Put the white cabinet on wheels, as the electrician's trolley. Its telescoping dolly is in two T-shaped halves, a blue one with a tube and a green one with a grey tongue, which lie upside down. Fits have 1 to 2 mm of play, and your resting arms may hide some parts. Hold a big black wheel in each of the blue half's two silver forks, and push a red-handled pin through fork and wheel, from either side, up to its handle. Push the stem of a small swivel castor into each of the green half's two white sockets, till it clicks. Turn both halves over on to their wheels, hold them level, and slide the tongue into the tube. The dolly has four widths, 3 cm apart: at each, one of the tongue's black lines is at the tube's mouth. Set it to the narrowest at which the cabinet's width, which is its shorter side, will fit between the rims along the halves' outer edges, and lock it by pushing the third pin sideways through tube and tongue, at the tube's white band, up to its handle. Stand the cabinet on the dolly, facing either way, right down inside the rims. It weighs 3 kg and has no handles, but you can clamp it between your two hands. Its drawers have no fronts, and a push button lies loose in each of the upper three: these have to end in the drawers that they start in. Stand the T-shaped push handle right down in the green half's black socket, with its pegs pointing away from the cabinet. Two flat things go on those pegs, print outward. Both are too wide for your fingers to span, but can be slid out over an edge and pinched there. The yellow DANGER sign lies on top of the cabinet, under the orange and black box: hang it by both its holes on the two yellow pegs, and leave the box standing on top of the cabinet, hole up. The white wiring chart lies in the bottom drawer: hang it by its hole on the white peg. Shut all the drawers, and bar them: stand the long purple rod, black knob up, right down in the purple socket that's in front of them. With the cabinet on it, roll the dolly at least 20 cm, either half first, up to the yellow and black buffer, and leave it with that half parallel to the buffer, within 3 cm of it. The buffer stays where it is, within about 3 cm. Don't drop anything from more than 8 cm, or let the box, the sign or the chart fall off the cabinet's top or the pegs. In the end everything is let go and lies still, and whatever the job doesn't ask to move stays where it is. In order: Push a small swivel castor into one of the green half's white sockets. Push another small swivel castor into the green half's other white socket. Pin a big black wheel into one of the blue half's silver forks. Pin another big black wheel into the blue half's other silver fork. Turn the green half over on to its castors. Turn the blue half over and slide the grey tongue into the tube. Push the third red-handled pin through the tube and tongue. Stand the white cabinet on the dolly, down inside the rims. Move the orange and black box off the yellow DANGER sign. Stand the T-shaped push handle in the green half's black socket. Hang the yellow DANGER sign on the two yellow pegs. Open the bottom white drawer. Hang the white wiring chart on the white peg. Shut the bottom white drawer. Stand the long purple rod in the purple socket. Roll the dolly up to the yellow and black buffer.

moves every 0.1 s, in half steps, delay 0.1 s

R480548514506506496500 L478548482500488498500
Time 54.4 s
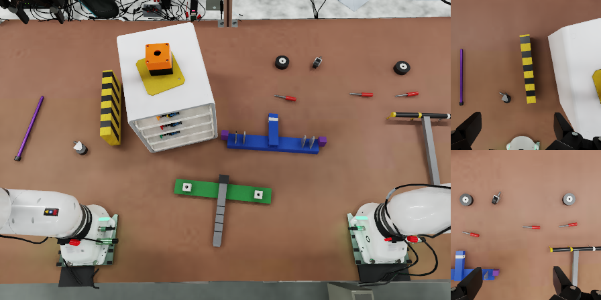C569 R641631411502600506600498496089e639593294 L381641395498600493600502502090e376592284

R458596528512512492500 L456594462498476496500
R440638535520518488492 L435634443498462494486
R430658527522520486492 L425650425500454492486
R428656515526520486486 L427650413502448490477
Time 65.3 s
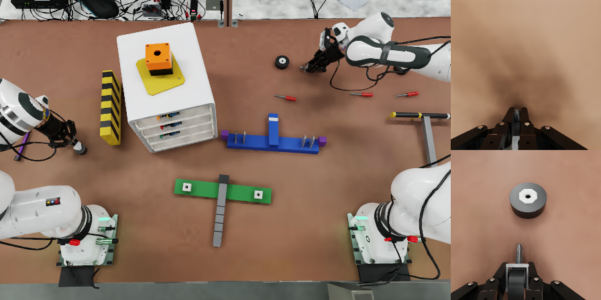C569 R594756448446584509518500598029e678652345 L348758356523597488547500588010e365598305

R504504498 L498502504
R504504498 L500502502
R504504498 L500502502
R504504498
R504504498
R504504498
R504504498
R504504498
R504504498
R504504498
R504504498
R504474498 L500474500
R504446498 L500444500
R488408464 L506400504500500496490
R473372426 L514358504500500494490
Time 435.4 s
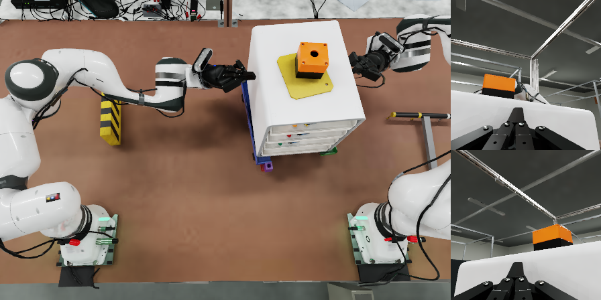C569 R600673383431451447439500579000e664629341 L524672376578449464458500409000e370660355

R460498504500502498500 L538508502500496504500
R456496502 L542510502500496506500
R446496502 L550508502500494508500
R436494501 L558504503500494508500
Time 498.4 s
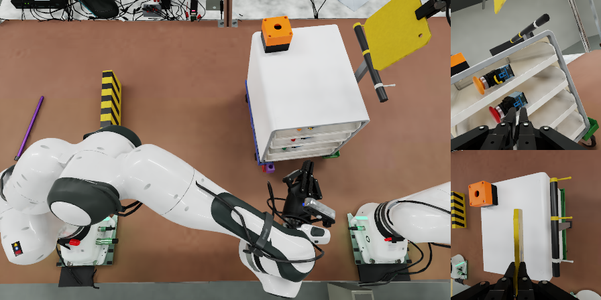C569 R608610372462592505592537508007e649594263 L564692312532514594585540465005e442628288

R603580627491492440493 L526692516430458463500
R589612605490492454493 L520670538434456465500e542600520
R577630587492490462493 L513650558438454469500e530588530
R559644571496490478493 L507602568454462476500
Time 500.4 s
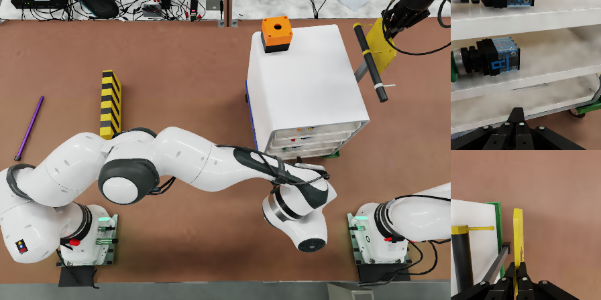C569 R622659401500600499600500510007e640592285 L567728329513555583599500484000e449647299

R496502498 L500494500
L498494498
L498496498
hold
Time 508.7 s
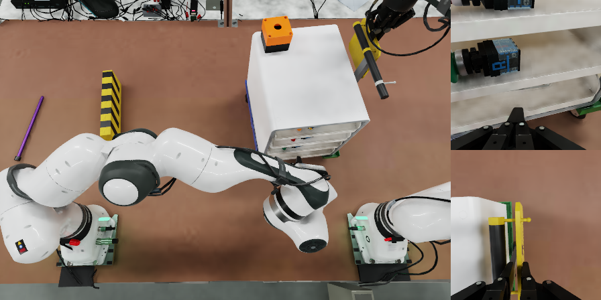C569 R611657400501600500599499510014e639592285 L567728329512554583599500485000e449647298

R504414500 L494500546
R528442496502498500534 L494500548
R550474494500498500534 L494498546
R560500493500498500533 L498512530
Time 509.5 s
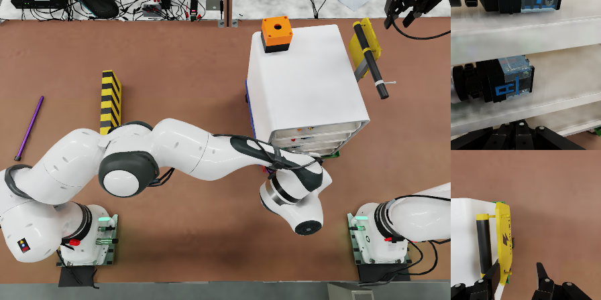C569 R621647400501600499600500509049e640592285 L565730339512555583599501486000e448647302

R512506480 L510542456500508500500
R508504480 L515542424500514500500
R508504480 L515542400498518500500
R506502482 L517542380498520500500
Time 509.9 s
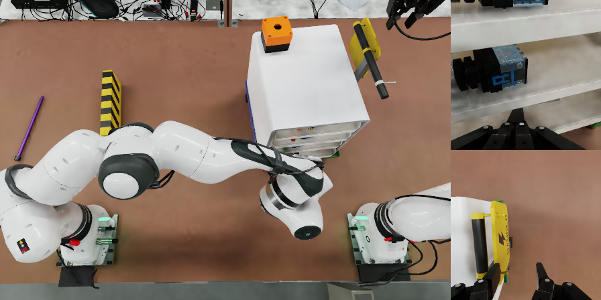C569 R622647399501600499600499510049e640592285 L566730335514554583598501483000e448646301

R504500486 L515542372496522498500
R502500492 L515542372494522498500
L513542374494520498500e510500468
R498502504 L513542376494520498500e510502468
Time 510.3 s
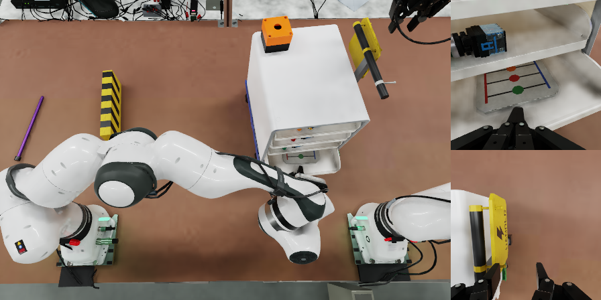C569 R623647397501600499599499511049e641592282 L568730318522555581596503473000e449644296

R498502506 L513540376494520498500
R498502508 L511540376492520498500
R498500506 L511540378492520498500
R500500506 L511540378492520498500
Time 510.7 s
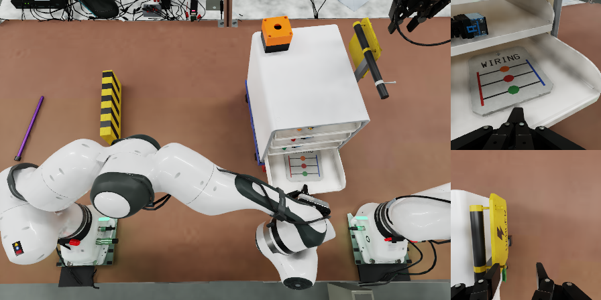C569 R623647397501600500599499511049e641592281 L571730302530555578593503463000e450643291

R500500506 L511540376492520498500
R500500506 L509540376492520500500
R500500506 L509540378492520500500
R498500506 L509540390494520500500
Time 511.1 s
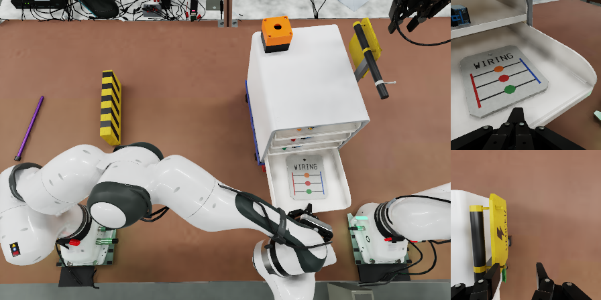C569 R623647397501600500599499511049e641592281 L573730285537556574589502454000e451642286

R498500506 L509540404494518500500
R498500506 L509528422494514502500
R500500506 L507518434496512502500
R500500506 L504490462496508502500
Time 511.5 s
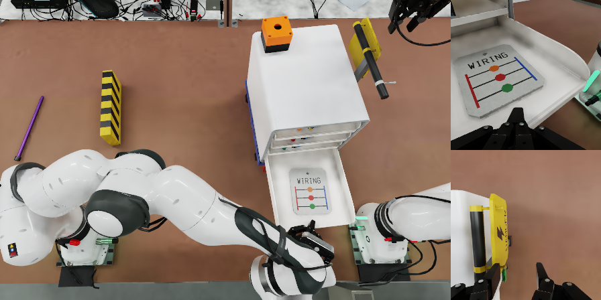C569 R623648397501600500599499511049e641592281 L573730273543557570585501448000e451642282

R500498504 L504460482
R500496504 L504434500498500500500e486468504
L502412514e478454506
L500426514
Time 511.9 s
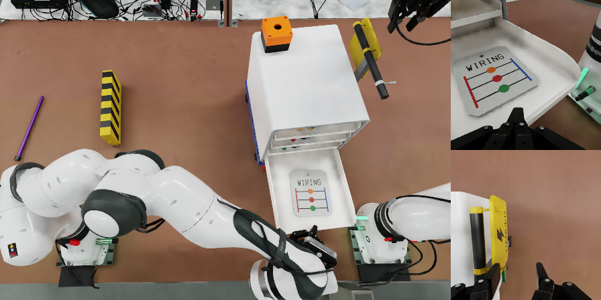C569 R623648398501600500599499511049e641592282 L574726270544558569584501446000e450641282

L498450508
L496480502
R500500496 L496500498
R500500496 L498506498
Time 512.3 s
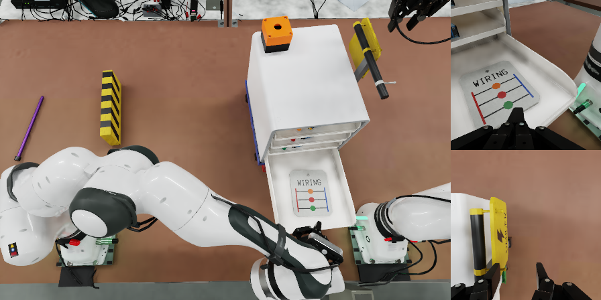C569 R623647398501600501599499511049e641592282 L574718271544558569584501446000e448636282

R500500496
R500500496
hold
hold
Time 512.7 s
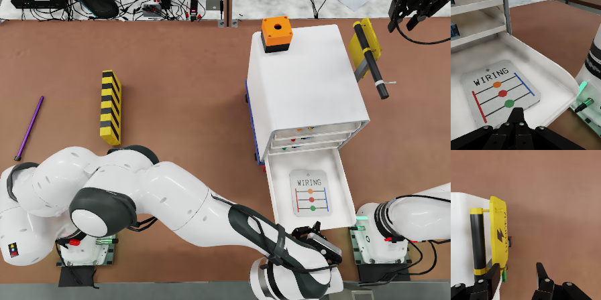C569 R623647398501600500599499511049e641592282 L574718271543558569584501446000e448636282

hold
hold
hold
hold
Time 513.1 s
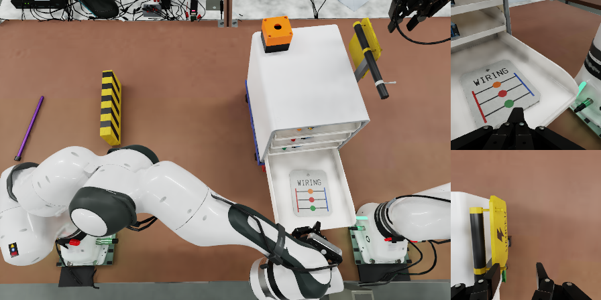C569 R623647397501600500599499511049e641592282 L574718271543558569584501446000e448636282

hold
hold
R462494460502476500500 L492518482520512514514
R425488421504452500500 L484532464540524526506
R391464389506436500500 L478538454558532537514
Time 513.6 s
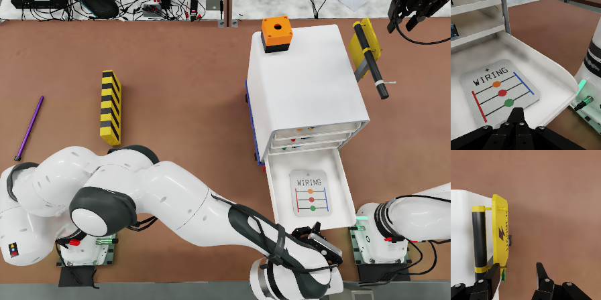C569 R621647396501600500599499516049e641592281 L573719270543558569583505444007e448636281

R377444365506432500500 L480534448570538541500
R379432355508430500500 L484524452574538543516
R385428355508430500500 L490516458576536543508
R389434361508428500500 L496508466576532545515
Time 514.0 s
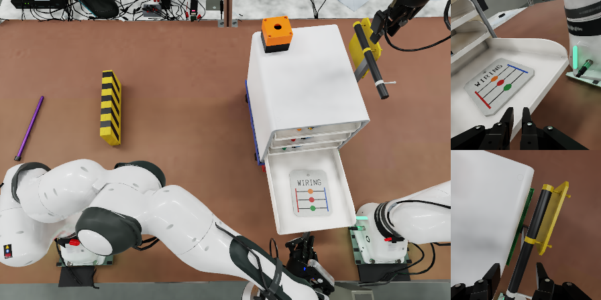C569 R601638380502600501587497549049e642592273 L568727263544547577566541437019e451641273

R389442365506426500500 L500506470576528547508
R387452367506422500500 L502504470576524547516
R385458367504416500500 L504506468576522549508
R393474371504414500500 L506506470578518549510
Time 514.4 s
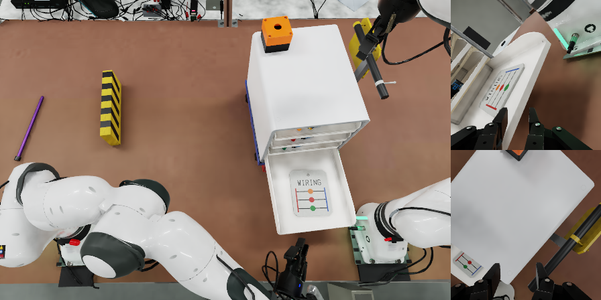C569 R583628361503600506562493578049e644593265 L564730258546531583540576450034e452647263

R399486373502412500500 L508504470578514549500
R415510379502412500500 L516500486578510549500
R427528383502412498500 L524498498576506551500
R445556389502412498500 L534490518556504535500
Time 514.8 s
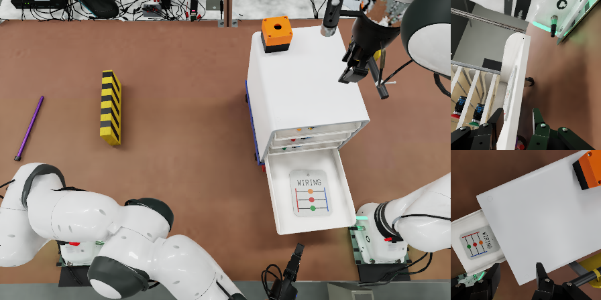C569 R567626343504599509521490597049e646593262 L563734255547513587511597480040e453656254

R455580396502412498500 L542484532536502516500
R473608408502412498500 L540478532522502504500
R487630414504412498500 L536474524514502498500
R507654424504414498500 L532476514510504498500
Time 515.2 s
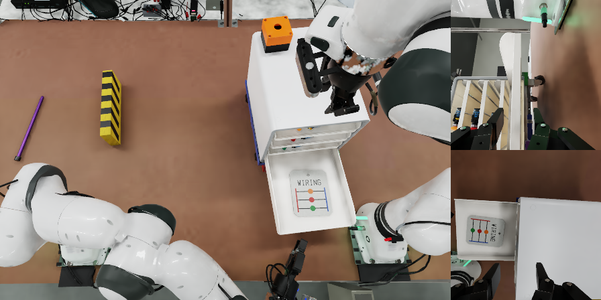C569 R558635330504599511474490596049e651594260 L565735261545504589498600496040e453663252

R521670430504414498500 L532480510508506496500
R537684442506418498500 L528484502506506496500
R546690452506420498500 L526486498506506496500
R556692465506424498500 L524486494506506496500
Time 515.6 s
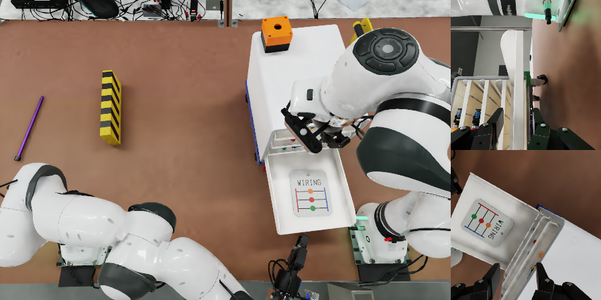C569 R557659320504599513435493576049e660597256 L567734263545503589498600497040e454663253

R562690475506428498500 L522486492506506496500
R566688485506432498500 L522486492506506496500
R566686491504436500500 L522486492506506498500
R566682499504438500500 L518490492506506498500
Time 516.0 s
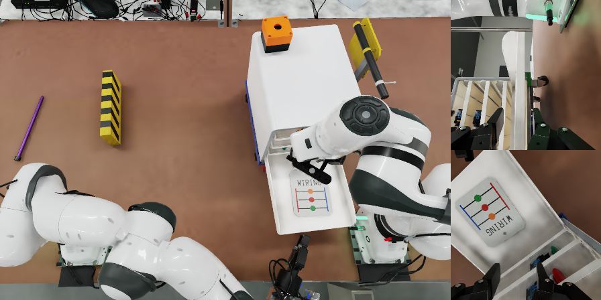C569 R564687317505599516412497548049e667599256 L568733263545503589499600498040e454663253

R564678505504440500500 L512492494504504498500
R556656509502444500500 L506496494
R546636512502448500500 L502496494
R528608516500460500500 L500498496
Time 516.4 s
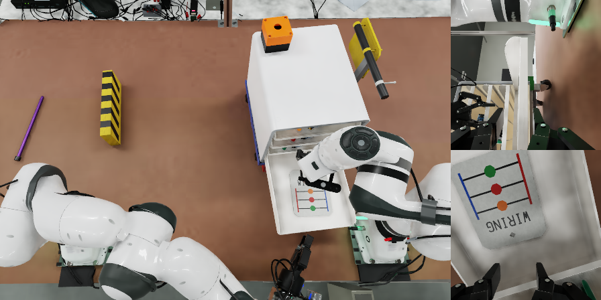C569 R572713320503598519402499520049e669599258 L570732263547501588499600499040e454664253

R516590520498470500500
R508568520498484500500
R506554520498492500500
R504544516
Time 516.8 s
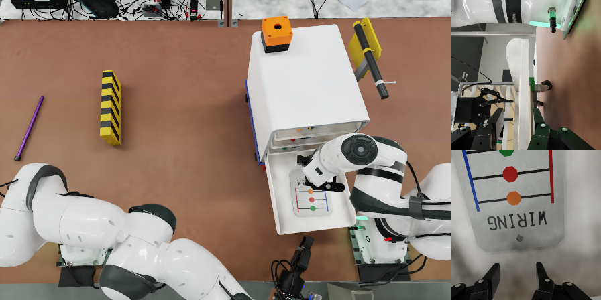C569 R575724323501598520400500506049e664597261 L570732262547500588500600500040e454664252

R504536514
R502526510
R502518506
R500512502
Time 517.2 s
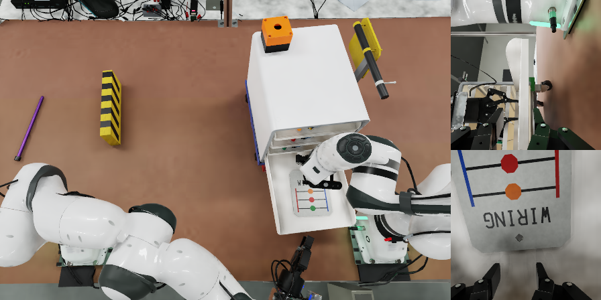C569 R575728325502598520400501505049e659595263 L570732262547500588500600500040e454664252

R500510502
R500508502
R500508500
R502510500
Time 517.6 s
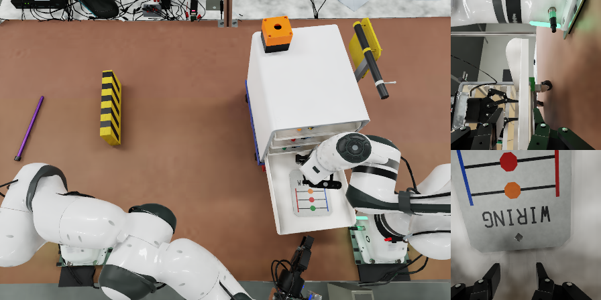C569 R575728326502598520400501505049e658595264 L570732262547500588500600500040e454664252

R504510496
R504508496
R504506494
R502502496
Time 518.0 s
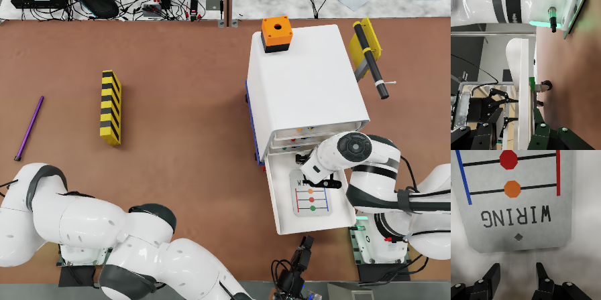C569 R575729326501598520400500504049e658595264 L570732262547500588500600500040e454664252

hold
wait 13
R500504500
R500512498 L498498498
R500518494
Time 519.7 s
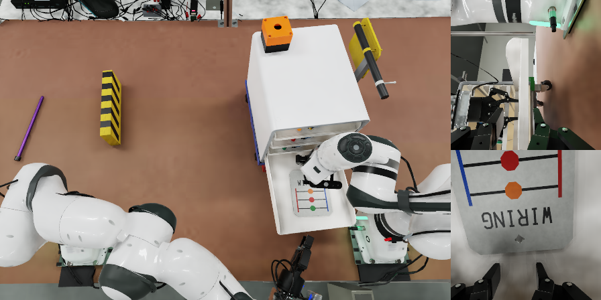C569 R575729325501598520400500504049e658595265 L570732263547501588500600500040e454664252

R502524490
R502522480498500500500
R500518472
R496514454492498498500
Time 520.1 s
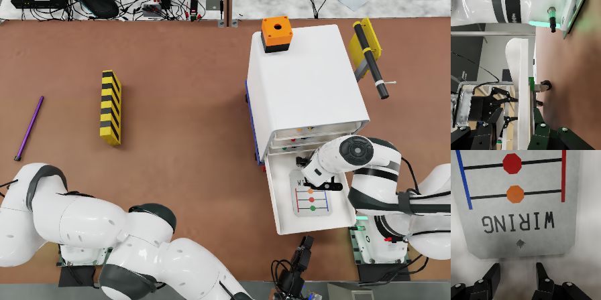C569 R575731324499598520400499502049e658595266 L570732262547501588499600499040e454664252

R497512440486496498500
R503512430482492496500
R507510424480492496500e577526621
R511510420480492496500e579534621
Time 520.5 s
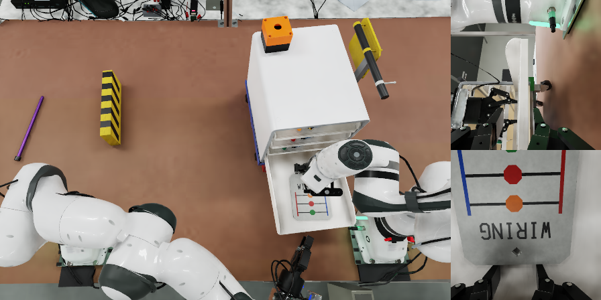C569 R573732318498599515400499497049e662595273 L570732262547501588499600499040e454664252

R513510420480494498500
R500500500500500500500 L500500500
hold
R502498506
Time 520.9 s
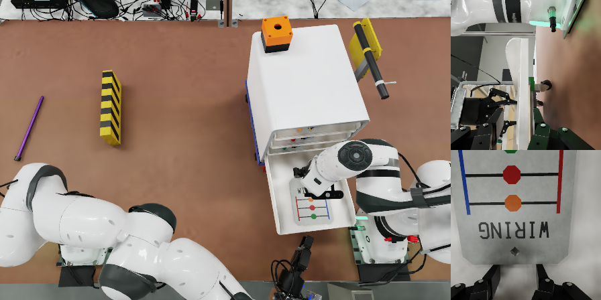C569 R572732315497599513400498493049e666596280 L570732262547501588499600500040e454664252

R504498504
R504498504
R504498504e492496480
R504498490494504498500 L496500500
R506500478488502496500e514506518 L492498498
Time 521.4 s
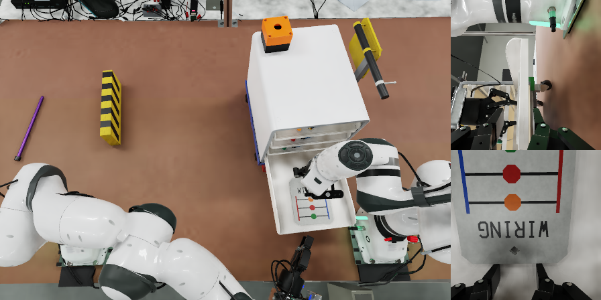C569 R572731316497599513400498493049e667596281 L570732262547501588499600500040e454664252

R506500466482498496500e518508530 L492498498
R506500458478496496500 L494498498
R506500452476496496500 L496498500
R508500448474496494500
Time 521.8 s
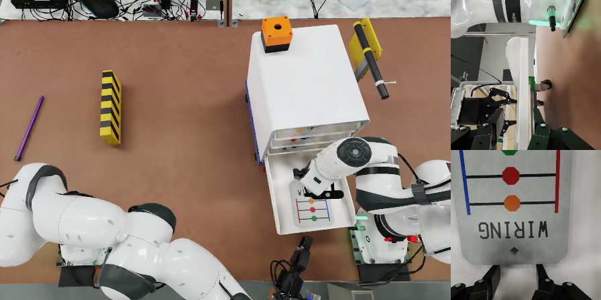C569 R572732313498600508400498494049e668597283 L569732262547500588499600500040e454663252

R508500448474496494500
R508500452476496494500
R506500458478496496500
R506498466484496498500
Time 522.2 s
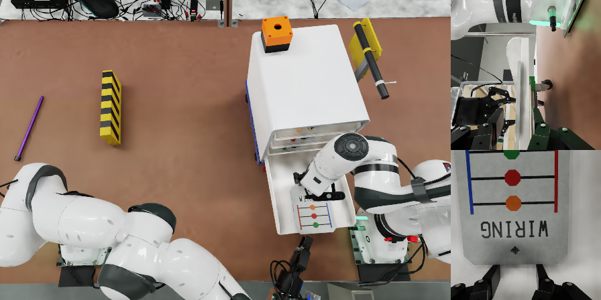C569 R573732308500600498400500493049e669598287 L569732262548500588499600500040e454663252

R508500468484496496500
R508500464484496496500
R508500462482496496500e512508526
R510500462482496496500e512510528
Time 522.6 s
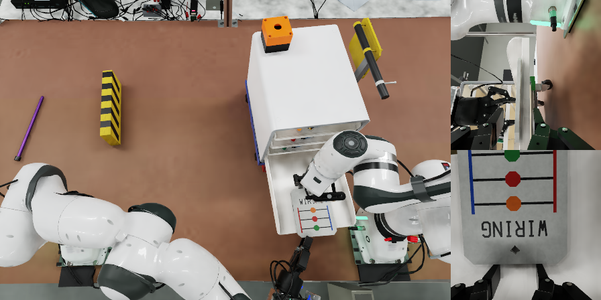C569 R573732305500600494400500492049e669598288 L569732262548500588500600500040e454663253

R510500466484496496500
R510500472486498496500
R510500478490498496500
R508500480490498496500
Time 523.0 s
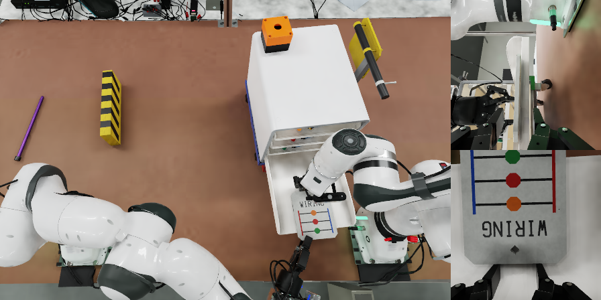C569 R573732303500600491400500491049e670599291 L569732262547500588500600500040e454663253

R508500480492498496500
R508500482492498496500
R508500482492498496500
R508502484492498498500
R508502486494498498500
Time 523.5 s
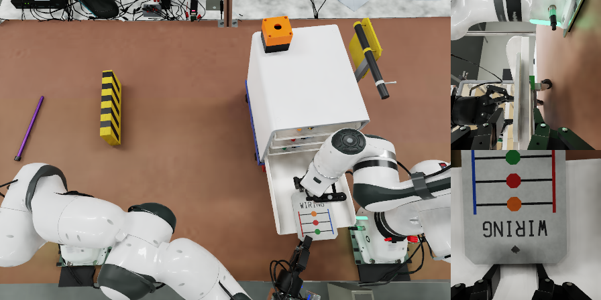C569 R573732302501599489400500491049e670599291 L569732262547500588500600500040e454663253

R506502490
R506502494
R504502496
R504502498
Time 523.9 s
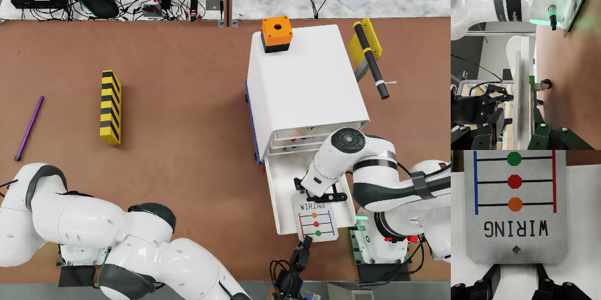C569 R573732301502599487400500490049e670599291 L569732262547500588500600500040e454663253

R504502498
R504502498 L500500498500500500460
R504502498 L500500498500500500460
R504502498 L500500500500500500461
R504502498 L500500500500500500476
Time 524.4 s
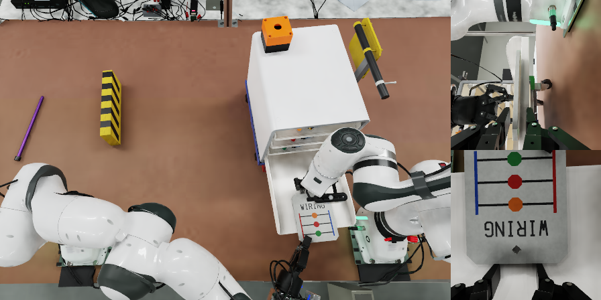C569 R573732301502599487400501490049e670599292 L569732262547500588500600500016e454663253

L500502500500500500492
L502504500502500500493
L502504500502502500493
L502504500502502500493
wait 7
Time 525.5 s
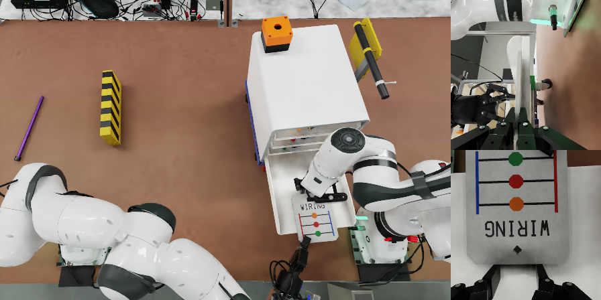C569 R573732301502599487400501490049e671599292 L568732262547500588500600500007e454663252

hold
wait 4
R502472500
R502444502
R490400496498526498500
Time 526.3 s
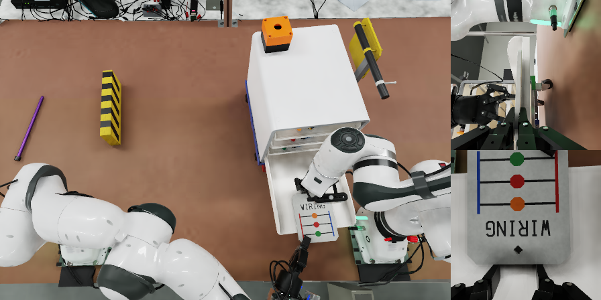C569 R574731301503599487401502490049e672600291 L568732262547500588500600500007e454663252

R474362488496552498500
R460336482498572496500
R454326482500582492500
R452330482500588490500
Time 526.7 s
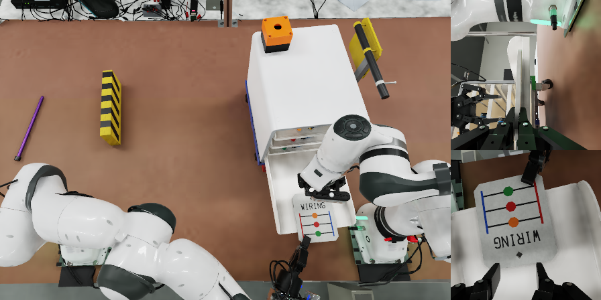C569 R573714296505598480401507512049e680604290 L568732262547500588499600501007e454663252

R450336484500590486500
R452344488500590482500 L504480482
R452350490500590480500 L506458464
R454358496500590478500 L511420444508500508493
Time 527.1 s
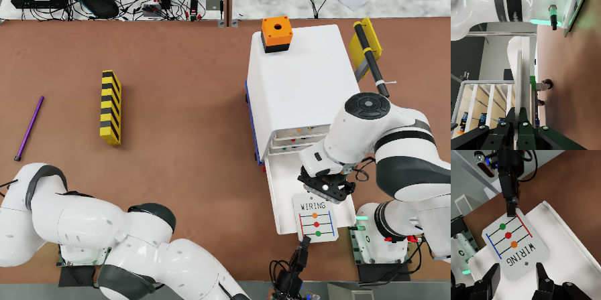C569 R568689289503596473416516552049e683605287 L568732262548500588499600500007e453662252

R452368500500590476500 L515382428518498514493
R454378506500590472500 L516352458538496528493
R452386510498590468500 L516338496554492538493
R452394516498590466500 L516344548564490545493
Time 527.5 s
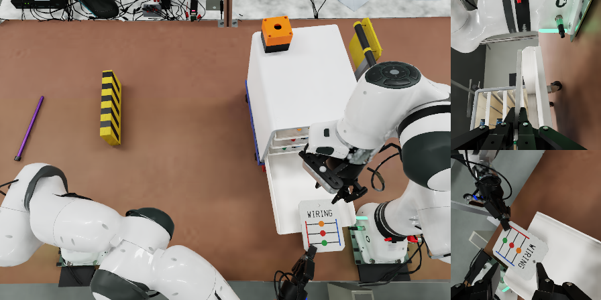C569 R566668285500595468448527581049e682604282 L570721255549497587489599509007e452660250

R452400522498590466500e410454449 L515354582570488549493
R454408528498590464500e410456451 L511362604572484549493
R458412532496590462500 L505366612572482551493
R464420540496588462505 L503362614570480551493
